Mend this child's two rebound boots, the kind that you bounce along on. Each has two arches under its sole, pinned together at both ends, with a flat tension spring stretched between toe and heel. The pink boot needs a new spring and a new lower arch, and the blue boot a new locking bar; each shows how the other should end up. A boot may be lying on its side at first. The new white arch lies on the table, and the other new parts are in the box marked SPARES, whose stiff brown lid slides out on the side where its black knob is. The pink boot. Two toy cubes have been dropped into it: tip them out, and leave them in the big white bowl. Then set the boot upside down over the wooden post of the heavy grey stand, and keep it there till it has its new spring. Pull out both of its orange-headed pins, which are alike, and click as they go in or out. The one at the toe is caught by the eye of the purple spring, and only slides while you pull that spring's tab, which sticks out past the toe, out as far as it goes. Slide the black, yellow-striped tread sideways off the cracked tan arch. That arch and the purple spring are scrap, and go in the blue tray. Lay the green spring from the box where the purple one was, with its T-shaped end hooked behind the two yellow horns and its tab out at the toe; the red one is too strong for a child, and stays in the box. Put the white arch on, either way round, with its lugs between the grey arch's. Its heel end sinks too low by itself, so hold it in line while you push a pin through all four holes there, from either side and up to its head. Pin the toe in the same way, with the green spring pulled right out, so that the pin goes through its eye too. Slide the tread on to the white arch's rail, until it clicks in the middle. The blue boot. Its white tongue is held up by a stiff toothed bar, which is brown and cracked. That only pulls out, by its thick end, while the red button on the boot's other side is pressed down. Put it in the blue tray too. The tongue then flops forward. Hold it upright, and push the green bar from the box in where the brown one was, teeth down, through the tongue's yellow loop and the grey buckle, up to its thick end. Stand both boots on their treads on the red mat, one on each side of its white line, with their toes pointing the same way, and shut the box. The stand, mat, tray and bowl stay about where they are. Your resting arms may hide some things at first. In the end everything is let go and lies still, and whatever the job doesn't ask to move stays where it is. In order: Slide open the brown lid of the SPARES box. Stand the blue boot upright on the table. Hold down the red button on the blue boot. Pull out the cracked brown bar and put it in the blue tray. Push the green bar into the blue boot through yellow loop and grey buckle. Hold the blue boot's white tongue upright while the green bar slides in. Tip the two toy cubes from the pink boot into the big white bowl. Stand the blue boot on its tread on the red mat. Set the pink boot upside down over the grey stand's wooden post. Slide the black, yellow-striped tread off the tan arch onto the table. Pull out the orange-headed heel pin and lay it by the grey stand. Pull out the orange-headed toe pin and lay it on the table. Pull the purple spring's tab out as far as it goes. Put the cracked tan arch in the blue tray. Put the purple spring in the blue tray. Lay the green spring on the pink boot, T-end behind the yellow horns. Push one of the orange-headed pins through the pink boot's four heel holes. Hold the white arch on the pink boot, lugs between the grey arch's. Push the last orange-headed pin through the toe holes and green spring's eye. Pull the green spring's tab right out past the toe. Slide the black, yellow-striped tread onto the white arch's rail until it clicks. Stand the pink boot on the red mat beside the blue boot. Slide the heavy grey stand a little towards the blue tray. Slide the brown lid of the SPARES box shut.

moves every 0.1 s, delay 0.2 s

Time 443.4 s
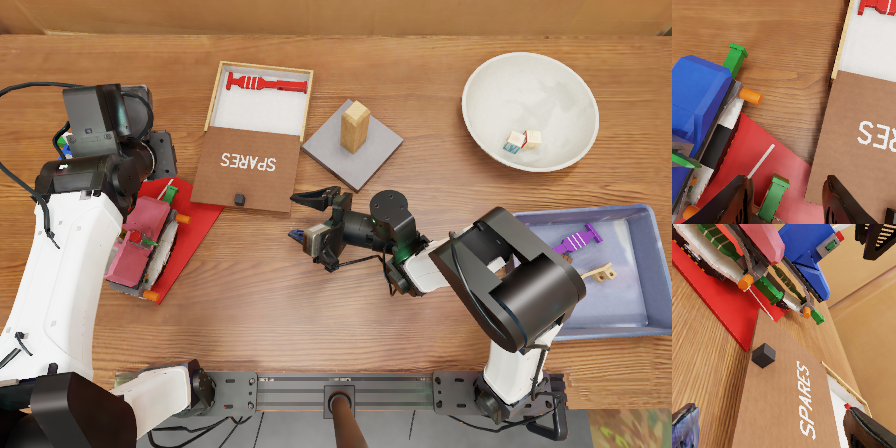C572 R488684320407518530508427568070 L433661338488576564599505513031

R538489515483515501500 L514514535499510499500
R536484519485516503500 L513514535499510499500
R533480522486516504500 L512514535499510498500
R521483515491511504500 L509506526500508499500
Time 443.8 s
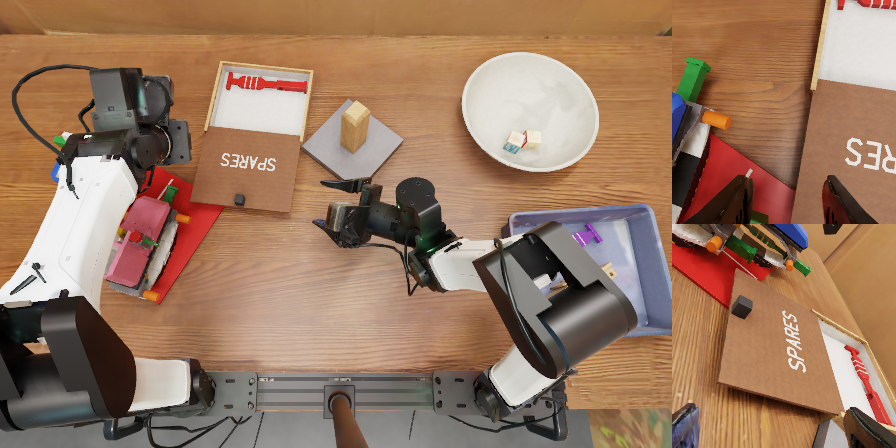C572 R501683325413526541520442579070 L437670347495579561600504504031

R521482517491511504500 L509507526501507499500
R523482520489513504500 L510508530501508499500
R528477528488515505500 L511515535500508498500
R528473532489516506500 L511520535499509498500
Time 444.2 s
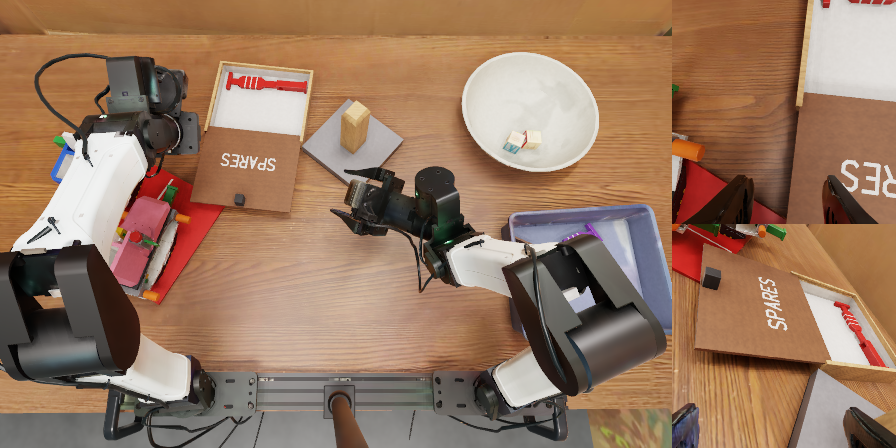C572 R510683329419533548532456584070 L439676354499581558600502498031

R527478533488516505500 L503520534499507498500
R525484532486516505500 L495519534500505498500
R523485534486516505500 L492519533500504499500
R521485535487515505500 L492520532500503499500
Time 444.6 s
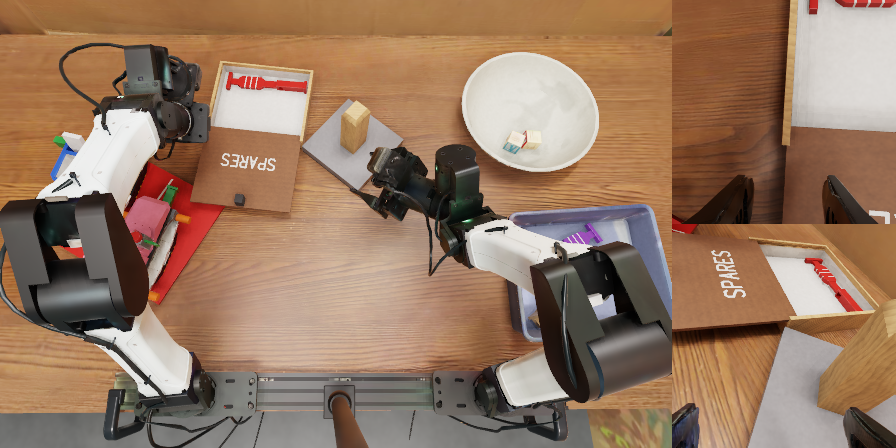C572 R520683337427541554548474584070 L441685363504584555600500492031

R514489526492510504500 L492512523
R509493523493508503500 L499507517502503500500
R506496522492507502500 L505503514502503500500
R505494524493507502500 L508502514503504500500
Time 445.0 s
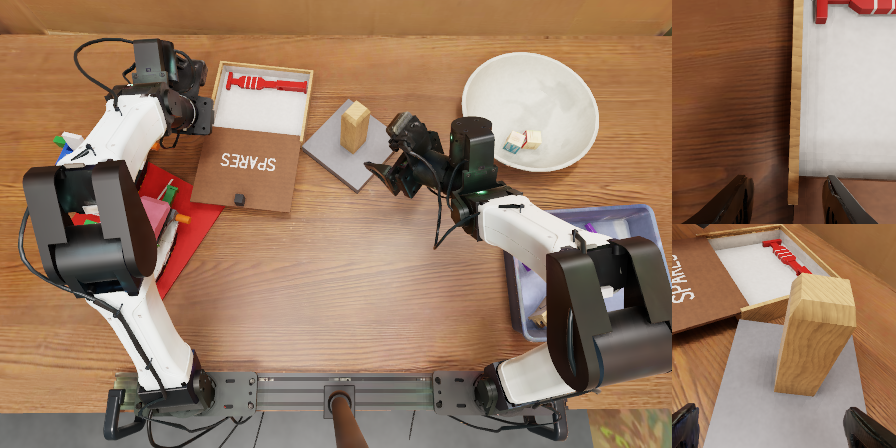C572 R526680345433546558560489579070 L440693370506585552600499490031

R504492518497505501500 L506502511502503499500
R498495511 L505498511503502499500
R493498507500500500500 L504495513503502499500
R490499505 L504493514504501499500
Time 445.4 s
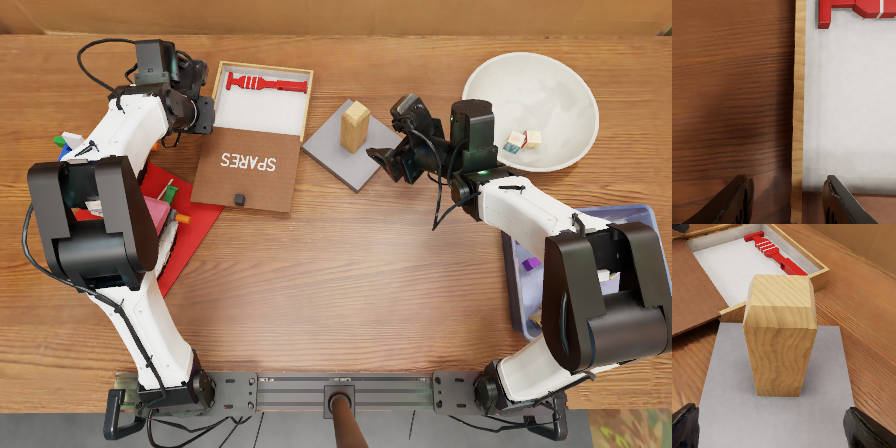C572 R528680350435550558565496576070 L439694371506585553599499490031

R490498505 L504493513504501499500
R488497503501498500500 L504494512504501499500
R489496505 L504494511503501499500
R490496507503498501500 L504495510
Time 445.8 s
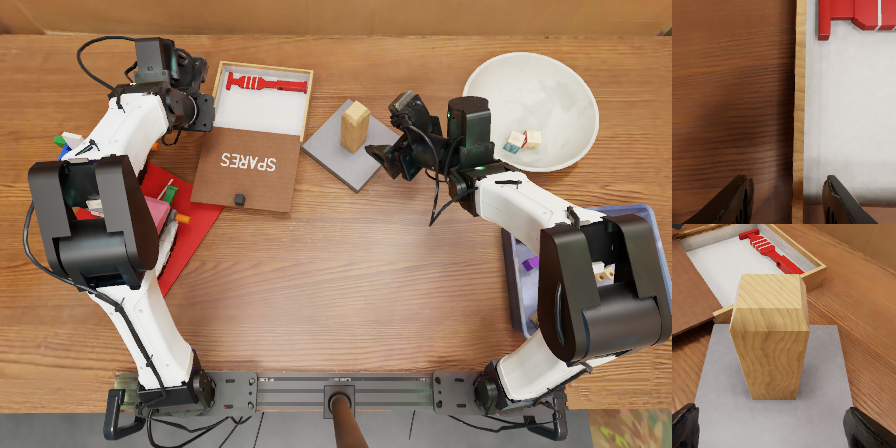C572 R527681352436551557566498576070 L439693373506584554599499490031

R491496506503499501500 L504496509
R492495503 L504497508
R493493502 L504497507
R493492502503498500500 L504497507
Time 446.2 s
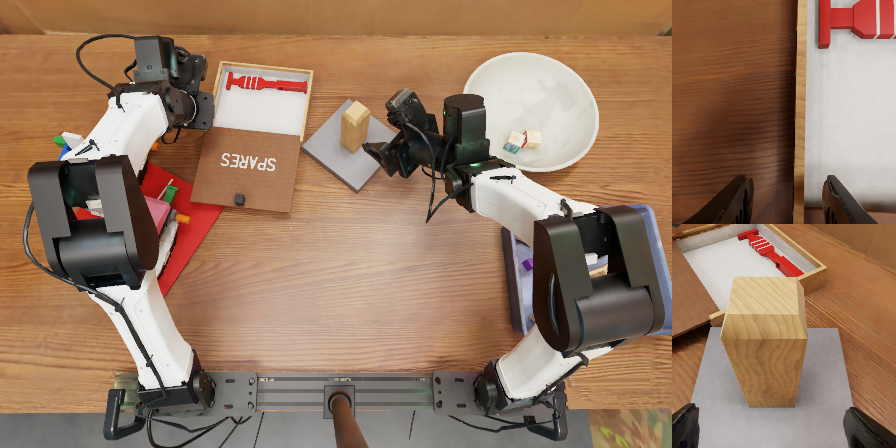C572 R526683354435551557565498576070 L439693374506583555599500490031

R493492502503498500500 L504498506
R493492502503498500500 L503499504
R495494500 L501500502
R497496500 L500500500
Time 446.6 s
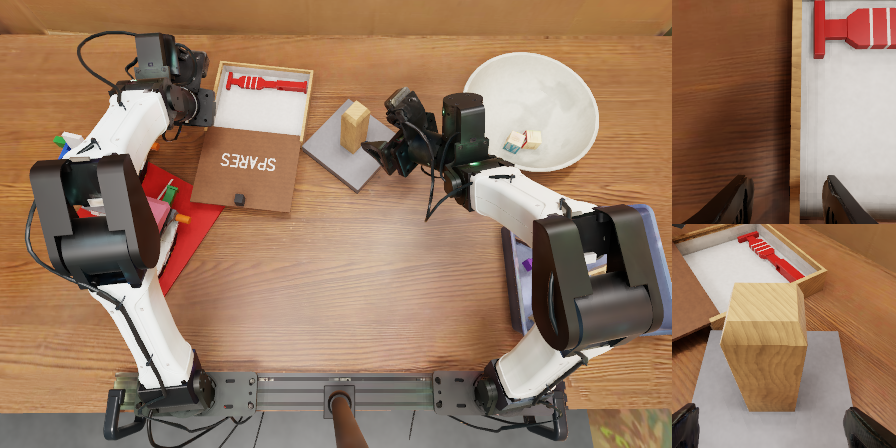C572 R525682354435550557565498576070 L440692375507582556599499489031

R499497500
R499497500
R499498500
R499497500
R500498500
R500498501
R500498501
R500498500
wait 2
R498501502 L500503501
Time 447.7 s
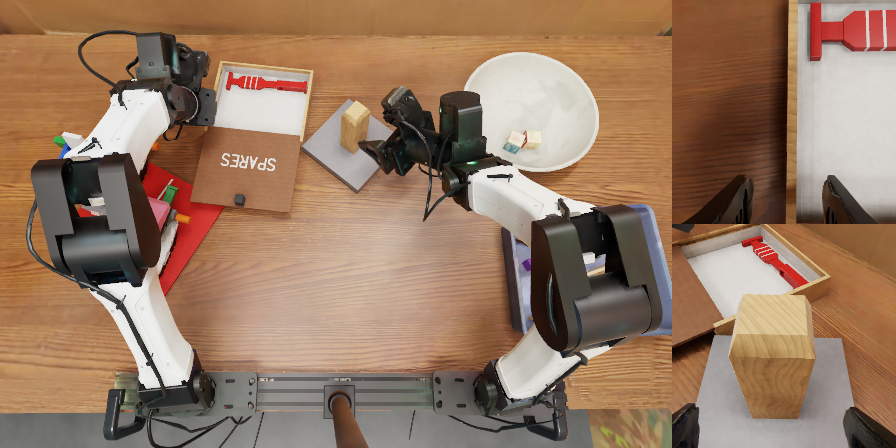C572 R524681354434549557564497577070 L441692376508582556599499488031

R495503505 L501506503
R490507509 L502512506
R487514512499501499500 L502516509
R491518508497502499500 L502513506
R493519507496503499500 L502511506
R494516508496503500500 L502508507
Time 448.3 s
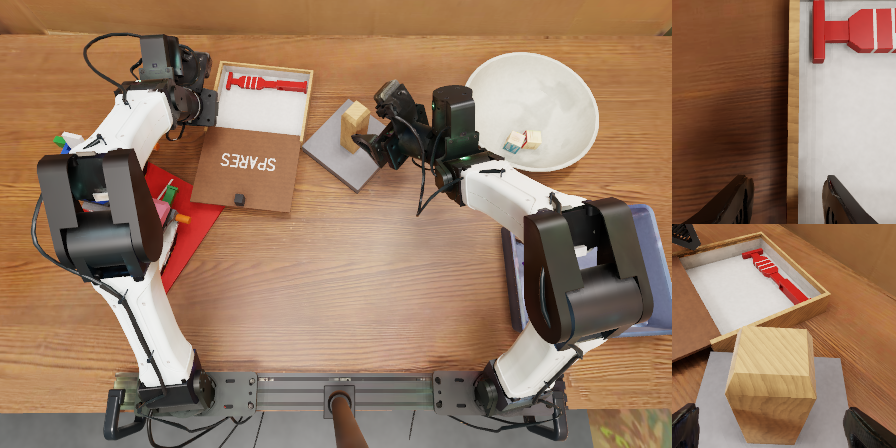C572 R520681358433548558563494578070 L441696377508583556599498488031

R493514509496503500500 L502508508
R494515507496502500500 L502509506
R495515506496502500500 L502508505
R497514504496502500500 L502506504
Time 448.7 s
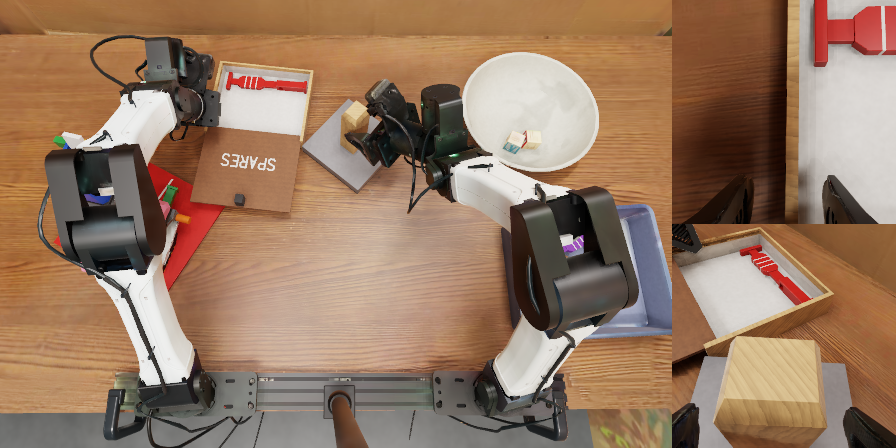C572 R517683360434548558563494577070 L441699379508583556599498488031

R497513504496502501500 L501505505
R496513505496502501500 L501505506
R495514505496502501500 L500506506
R496513503496502500500 L501505504
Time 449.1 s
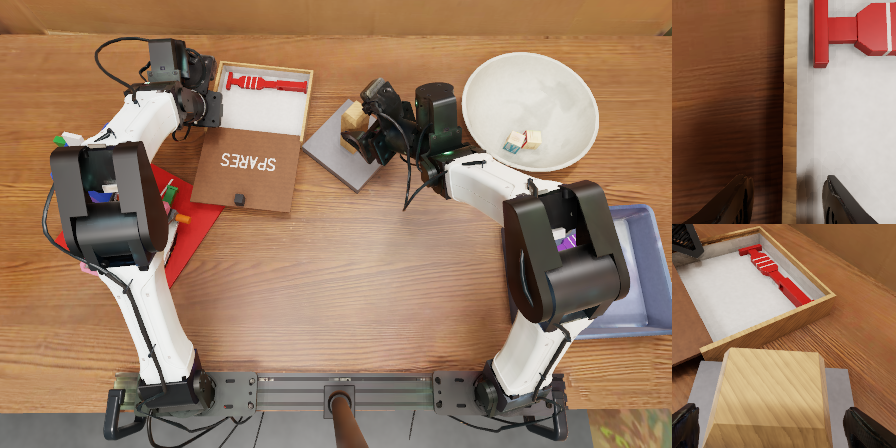C572 R516684361434548558563493577070 L441700380508583556599498488031

R499512501496502500500 L501503503
R501510501496502500500 L501501502
R501511501496502500500 L501501502
R501511501496502500500
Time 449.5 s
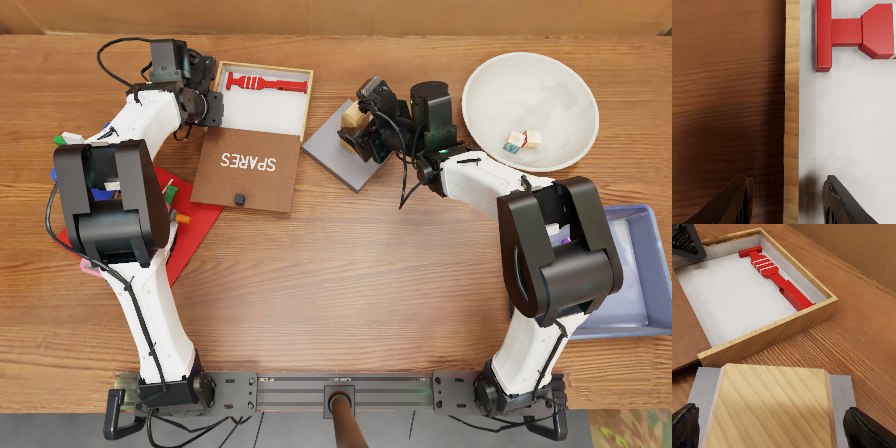C572 R515684362434548558563493578070 L441702381508583556599498488031

R502512500496502500500
R502511499496502500500
R501507499497501500500
R501503499
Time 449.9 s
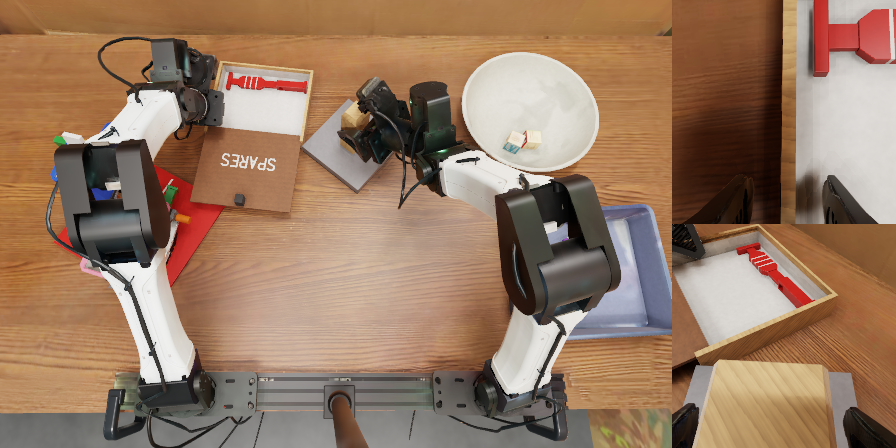C572 R515686363434548558563494577070 L442702381508582556599498488031

R500502499
R501502499
hold
R500501500500500500460 L499500500500500500470
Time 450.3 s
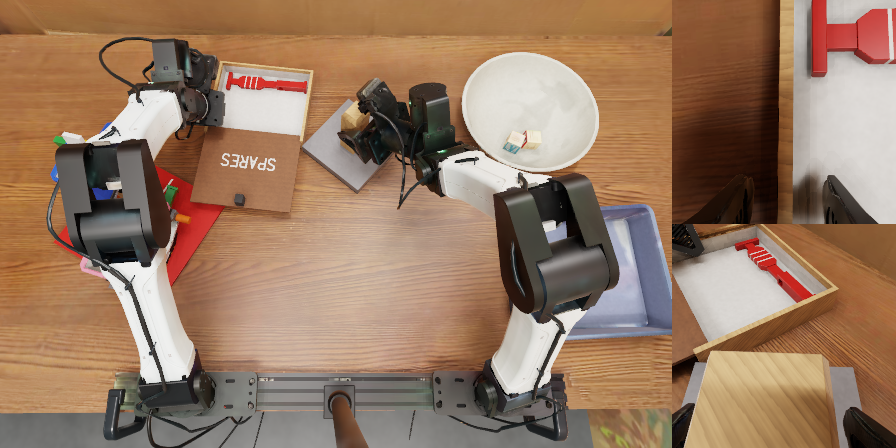C572 R515687362435549557564496577070 L442702381508582556599498488031

R500501500500500500460 L499500500500500500470
R500500500500500500460 L500500500500500500490
R501500500500501500460 L500500499499500500495
R501500501500501500460 L500500499500500500495
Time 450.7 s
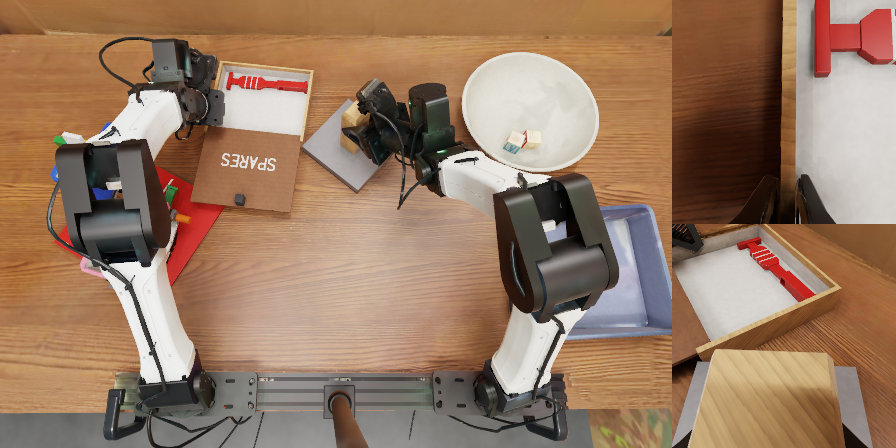C572 R515687362434549557564496577042 L442702381508582556599499488006

R501500501500501500460 L500500500500500500495
R511509500498503499490
R522518499495506498490
R523521497494506497490
R525523496494507497490
R526515495496505497490 L503506495498501498495
R528506494498504498490 L507512490496501497495
R530506491498503498490 L507512489496501497495
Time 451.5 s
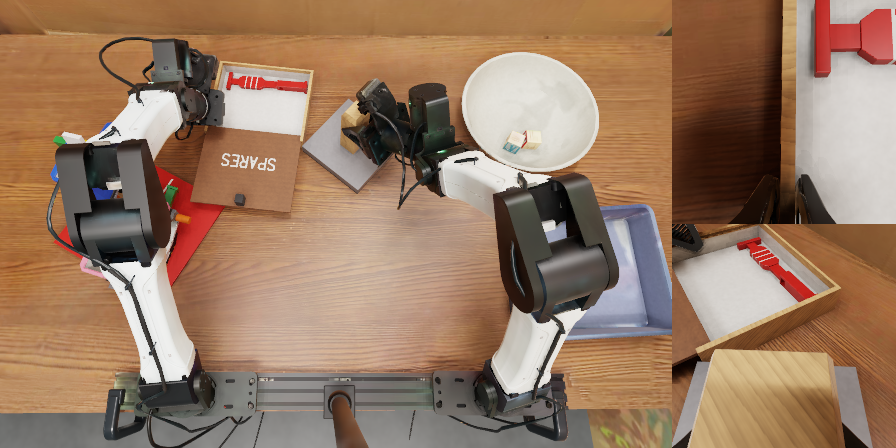C572 R515687362434549557564496577042 L442702381508582556599499488006

R533507488498501498490 L508513488495502497495
R537507485498500497490 L508500490498500498495
R540506483497500498490 L507488492501499499495
R542506482497500498490 L511489488
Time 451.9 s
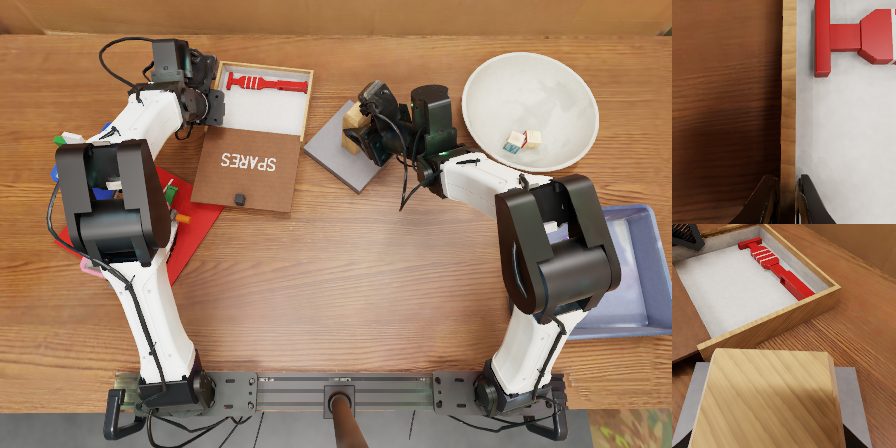C572 R516687361434549557563496578042 L442702381508582556599499488006

R543505481498500498490 L515491484500498499495
R542505481498500498490 L519491482500498499495
R541505482497501498490 L520491481500498499495
R535504486497502498490 L517491484
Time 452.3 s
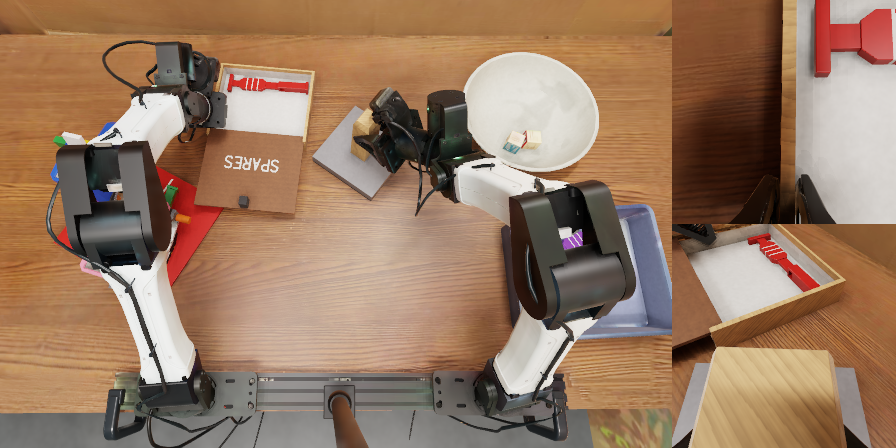C572 R521687358431548554559495581042 L443702380506582556600499491006

R533505487497503498490 L515491485
R531505488497503498490 L514491485501499499495
R531505489497503498490 L513491485
R529507491497504498490 L512494488
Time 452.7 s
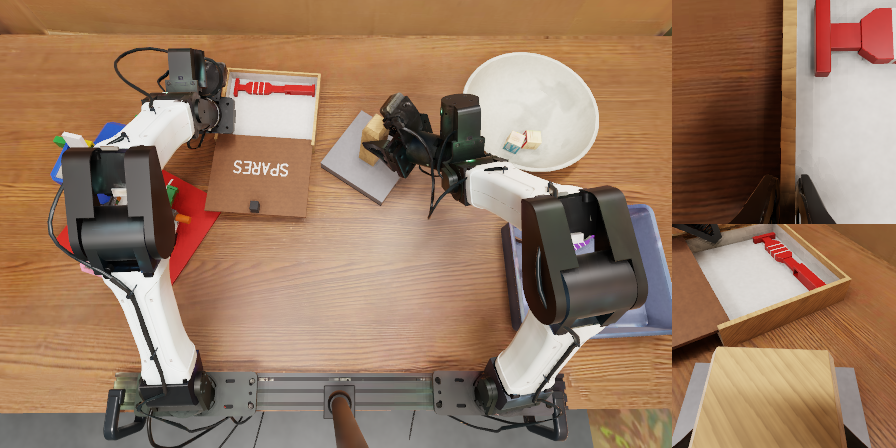C572 R524687355429548552557495582042 L447702377505582557600499493006

R527509493496505498490 L510497492500501498495
R525511494495506498490 L509500493
R525513495495506498490 L510502494499502498495
R524513495495506497490 L510503494
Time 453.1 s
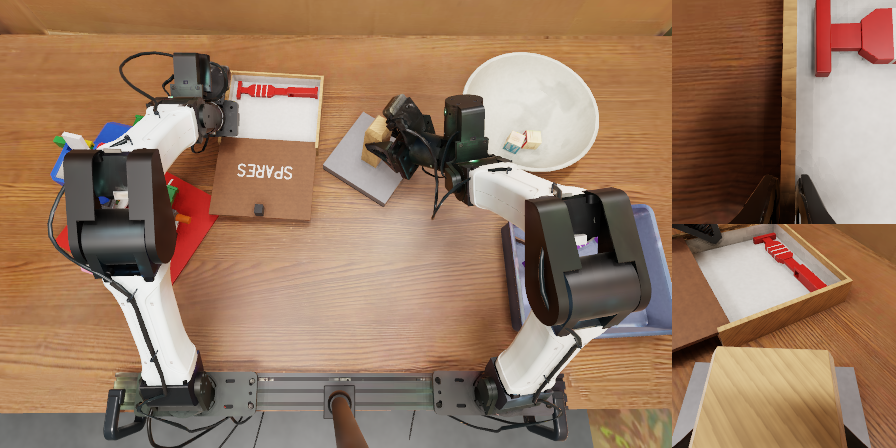C572 R525687355429549551556495583042 L449702375504582557600499494006

R524513495494506498490 L510503494
R524512495495505498490 L510503494
R524512495495505498490 L510503494
R524512495495505498490 L509503494
R524512495495505498490 L509503494
R524512495495506498490 L507503493
R524512495495506498490 L506503493
R524513495495506498490 L506503494
